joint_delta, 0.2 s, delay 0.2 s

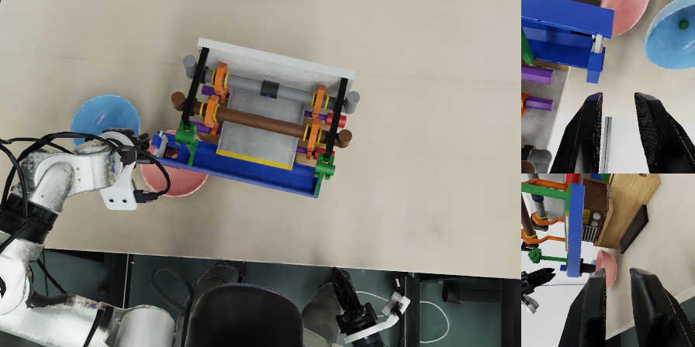R joints 55 -18 -14 -44 93 35 23, 142 -124 102, 87 47 -12, 0 -24 -97, 17. L joints -150 91 -132 -1 26 -55 -39, 301 226 194, 50 -4 -86, -9 99 -9, 24. Camera 77 -5 940, 26 3 -97, 13 -99 0

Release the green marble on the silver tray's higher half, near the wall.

R500500500500500500500501 L566476492610393564481501
